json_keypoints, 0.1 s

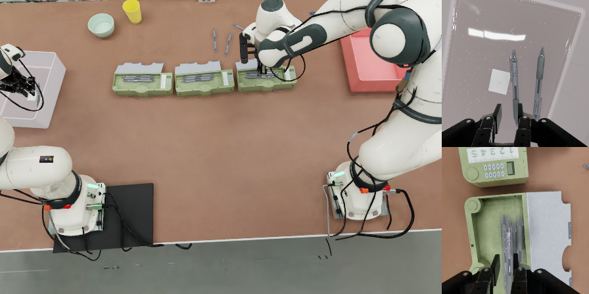R 479 -206 70, 1 0 -100, 100 -3 1, 22. L 423 762 69, 0 4 -100, 14 -99 -4, 26. Camera -247 -3 1105, 35 -2 -94, -5 -100 0
{"right": {"points": [477.9, -205.5, 189.8, 458.0, -205.3, 69.6, 500.2, -206.6, 70.0]}, "left": {"points": [423.8, 757.2, 189.3, 426.6, 738.7, 68.5, 420.2, 784.3, 70.2]}}

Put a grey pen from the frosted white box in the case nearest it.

{"right": {"points": [480.0, -204.5, 190.2, 460.3, -204.3, 70.0, 502.2, -205.6, 70.5]}, "left": {"points": [419.8, 751.5, 173.1, 422.9, 728.8, 53.0, 415.5, 774.8, 53.2]}}
